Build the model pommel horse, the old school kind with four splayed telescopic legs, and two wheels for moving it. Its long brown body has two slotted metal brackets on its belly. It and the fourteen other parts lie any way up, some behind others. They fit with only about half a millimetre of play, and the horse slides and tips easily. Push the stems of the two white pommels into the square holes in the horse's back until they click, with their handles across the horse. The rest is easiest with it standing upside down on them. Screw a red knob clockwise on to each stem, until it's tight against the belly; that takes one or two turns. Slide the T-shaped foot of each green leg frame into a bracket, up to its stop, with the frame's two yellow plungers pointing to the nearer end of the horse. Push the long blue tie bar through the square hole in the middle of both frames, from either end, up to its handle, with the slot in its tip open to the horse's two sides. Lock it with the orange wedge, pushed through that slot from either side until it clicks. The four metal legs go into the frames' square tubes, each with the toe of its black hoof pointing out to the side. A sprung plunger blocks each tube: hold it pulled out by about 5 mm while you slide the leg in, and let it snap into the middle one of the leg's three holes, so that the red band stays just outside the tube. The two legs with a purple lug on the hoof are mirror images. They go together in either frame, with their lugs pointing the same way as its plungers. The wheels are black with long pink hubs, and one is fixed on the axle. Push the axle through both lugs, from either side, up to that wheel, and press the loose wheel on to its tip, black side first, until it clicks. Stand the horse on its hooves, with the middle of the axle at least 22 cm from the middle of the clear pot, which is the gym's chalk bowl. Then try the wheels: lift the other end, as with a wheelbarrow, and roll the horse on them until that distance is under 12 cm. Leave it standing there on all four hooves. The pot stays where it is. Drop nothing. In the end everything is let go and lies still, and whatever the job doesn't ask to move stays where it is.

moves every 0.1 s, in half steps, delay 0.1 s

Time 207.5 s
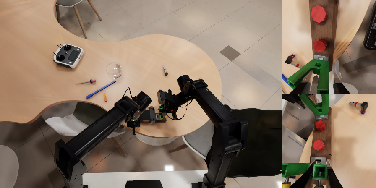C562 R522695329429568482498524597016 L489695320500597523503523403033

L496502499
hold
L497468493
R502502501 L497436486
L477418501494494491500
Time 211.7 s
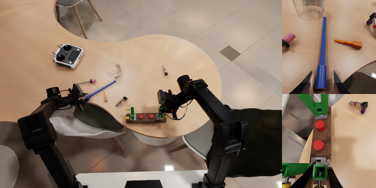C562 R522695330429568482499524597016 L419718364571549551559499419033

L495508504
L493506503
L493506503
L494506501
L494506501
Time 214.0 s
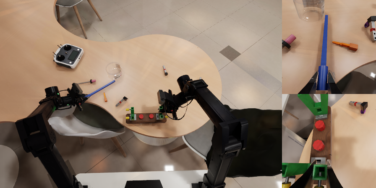C562 R522695330429568482499524597016 L419709360569552550559500419016

L528468398494544513490
L531470390494550513490
L535460388497554505490
L539452386498556499490
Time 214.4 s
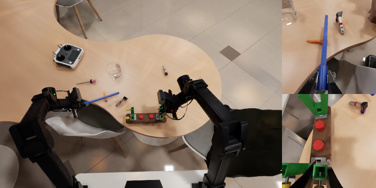C562 R522695330429568482499524597016 L423705344575559530538499407016

L544454392500554490490
L548460397501550484490
L552474431502534487490
L553486461500518490490
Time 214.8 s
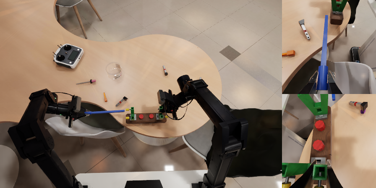C562 R522695330429568482499524597016 L431699325584554503506497400016

L533490486502506494490
L515488496
L506488499
L506486499
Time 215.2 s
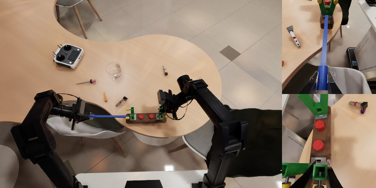C562 R522695330429568482499524597016 L435699323584554501502498400016

L506488499
L506486499
L504490498
L504494498
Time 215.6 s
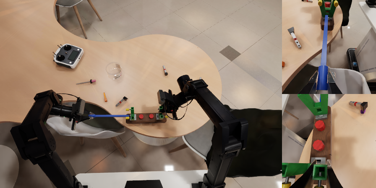C562 R522695330429568482499524597016 L436698323585552501503498400016

hold
hold
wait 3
L505502493498498499490
L508506488499496497490
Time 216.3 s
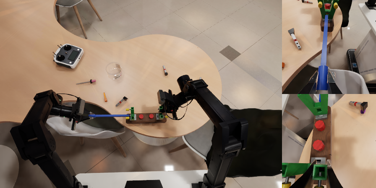C562 R522695330429568482499524597016 L436698323586551501503498400016

L507506493
L504502501
L502500504
hold
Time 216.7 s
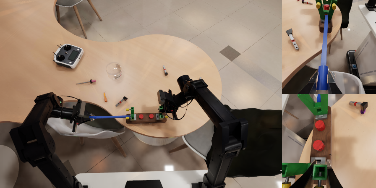C562 R522695330429568482499524597016 L437698321586551503504498400016

hold
hold
hold
hold
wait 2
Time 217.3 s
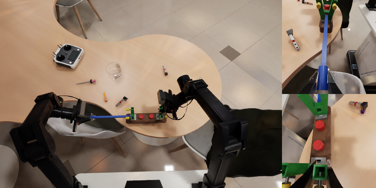C562 R522695330429568482499524597016 L437698322586551503504498400016

L502502501497500501490
hold
L504502501
L506502499
L507502500
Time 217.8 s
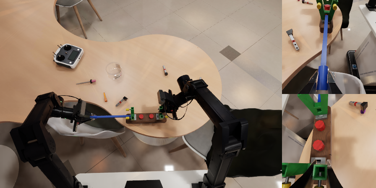C562 R522695330429568482499524597016 L438698322586551502504497400016

L507500500
L507500500
L506500499
L507500500
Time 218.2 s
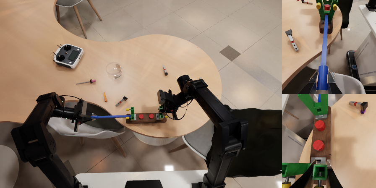C562 R522695330429568482499524597016 L439698322586551502504497400016

L507500500
L507500500
L504500501
hold
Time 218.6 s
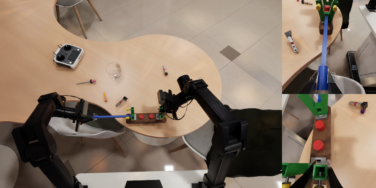C562 R522695330429568482499524597016 L440698322586551502504497400016

hold
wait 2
L506500499
L510500500
L528500502
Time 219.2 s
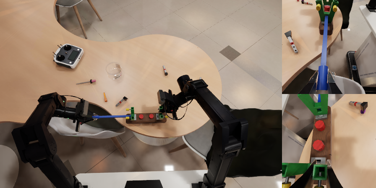C562 R522695330429568482499524597016 L441698322586551502504497400016

L545502502
L553502504
L551502503
L548502504
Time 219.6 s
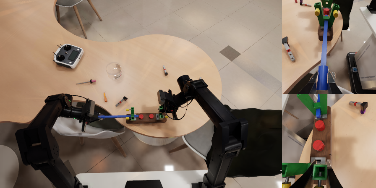C562 R522695330429568482499524597016 L450698322586551502504497400016

L545502504
L544502503
L541500504
L540500505
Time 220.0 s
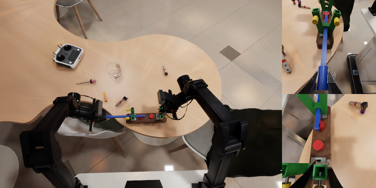C562 R522695330429568482498524597016 L459698322586551502504497400016

L538500504
L537500503
L534500504
L531500504
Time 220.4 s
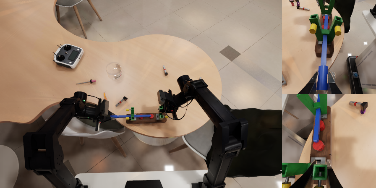C562 R522695330429568482498524597016 L466699323586551502504497400016

L531500504
L529502503
L527500504
L517500504
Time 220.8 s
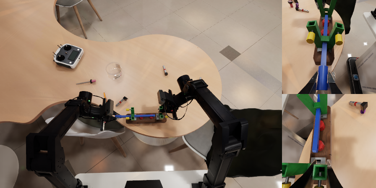C562 R522695330429568482499524597016 L471699323586551502504496400016

L508500503
hold
hold
hold
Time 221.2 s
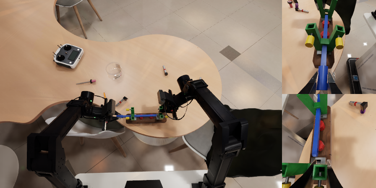C562 R522695330429568482499524597016 L472699323586551502504496400016

hold
hold
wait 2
L503500499
L506498499
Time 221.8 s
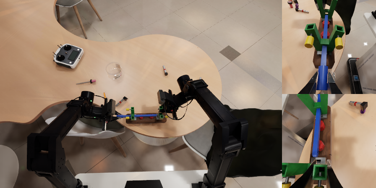C562 R522695330429568482499524597016 L472699323586551502504496400016

L507500500
L510500500
L510500500
L507500500
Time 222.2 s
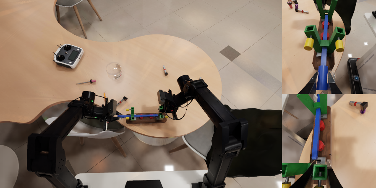C562 R522695330429568482499524597016 L474699323586551502504497400016

L507500500
L507500500
L507500500
L506500502
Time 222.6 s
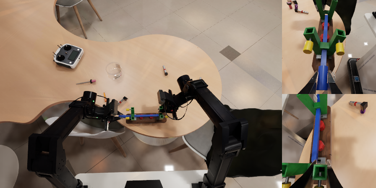C562 R522695330429568482499524597016 L475699323586551502504497400016

L506500502
L507500500
L507498500
L507500500
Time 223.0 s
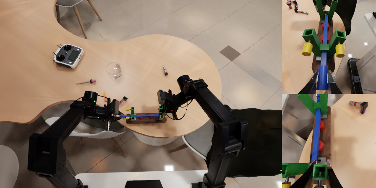C562 R522695330429568482499524597016 L476699323586551502505497400016

L504500501
hold
hold
hold
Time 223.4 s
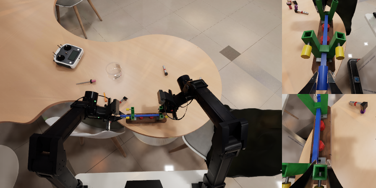C562 R522695330429568482499524597016 L476699323586552502505497400016

L504500501
L509500501497500501490
L516500501
L521500502
L522500503
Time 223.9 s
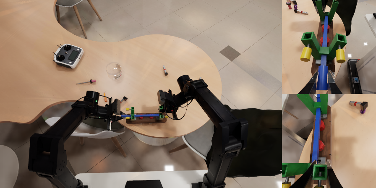C562 R522695330429568482499524597016 L478699323585552502505496400016

L521500502
L521500502
R496500499 L523502501
R494500498 L523500501
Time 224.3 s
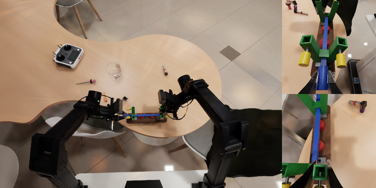C562 R523695330429568483499524597016 L480699324585552502505496400016

R494500498 L524500500
R492500497 L522500500
R492498497 L520500499
R491500496 L518500498
